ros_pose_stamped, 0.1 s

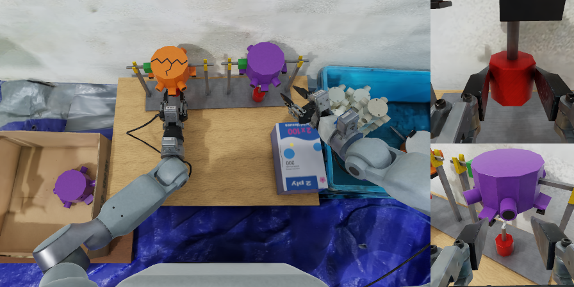R 539 -205 375, 78 48 -39, 52 -85 -1, 45. L 610 152 259, 100 3 -6, 3 -100 -1, 42. Camera 143 1 1184, 28 1 -96, 0 -100 -2
right_pose: {position: {x: 0.5385, y: -0.2047, z: 0.3747}, orientation: {x: -0.804, y: -0.225, z: -0.529, w: 0.152}}
right_gripper: {position: 0.0446}
left_pose: {position: {x: 0.6096, y: 0.1524, z: 0.2592}, orientation: {x: -0.729, y: -0.007, z: -0.684, w: 0.012}}
left_gripper: {position: 0.0420}

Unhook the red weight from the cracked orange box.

right_pose: {position: {x: 0.5387, y: -0.2048, z: 0.3749}, orientation: {x: -0.804, y: -0.225, z: -0.529, w: 0.152}}
right_gripper: {position: 0.0453}
left_pose: {position: {x: 0.6062, y: 0.1503, z: 0.2652}, orientation: {x: -0.724, y: -0.007, z: -0.690, w: 0.008}}
left_gripper: {position: 0.0000}
